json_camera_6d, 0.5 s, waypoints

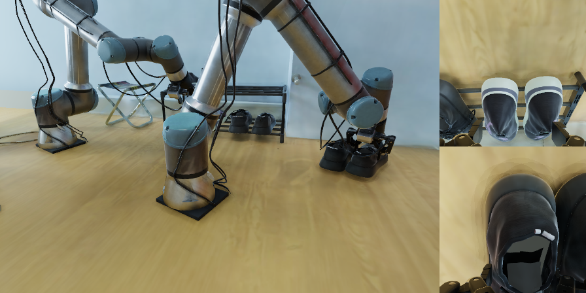R 519 28 916, 27 71 65, -77 -25 59, 69. L -124 -188 1124, 19 48 86, -95 -11 28, 87. Camera 426, -1 -93 -38
{"right": {"position": [0.519, 0.028, 0.916], "rotation": [-0.578, 0.663, -0.475, -0.769, -0.248, 0.589], "gripper": 0.069}, "left": {"position": [-0.124, -0.188, 1.124], "rotation": [-0.225, 0.872, -0.435, -0.955, -0.109, 0.276], "gripper": 0.087}}

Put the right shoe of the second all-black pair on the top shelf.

{"right": {"position": [0.534, 0.006, 0.890], "rotation": [-0.579, 0.631, -0.516, -0.771, -0.219, 0.598], "gripper": 0.029}, "left": {"position": [-0.124, -0.188, 1.124], "rotation": [-0.226, 0.872, -0.435, -0.955, -0.109, 0.276], "gripper": 0.088}}
